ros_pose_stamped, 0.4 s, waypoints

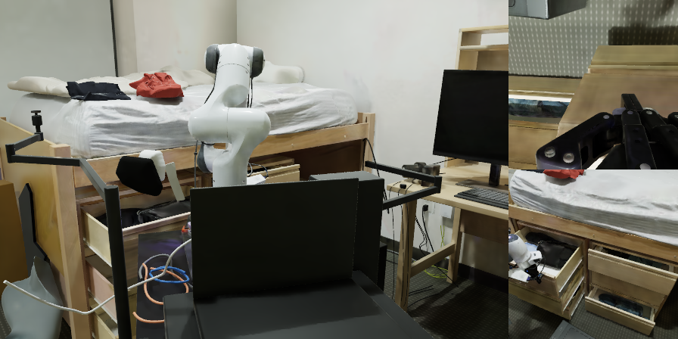R 424 -122 -474, 18 -7 -98, -40 90 -14, 1. Camera -1263 260 133, 94 -25 -24, -26 -97 0
pose: {position: {x: 0.4236, y: -0.1225, z: -0.4737}, orientation: {x: -0.211, y: 0.973, z: -0.053, w: 0.079}}
gripper: {position: 0.0009}

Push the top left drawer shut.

pose: {position: {x: 0.4303, y: -0.1198, z: -0.4822}, orientation: {x: -0.219, y: 0.970, z: -0.048, w: 0.090}}
gripper: {position: 0.0002}
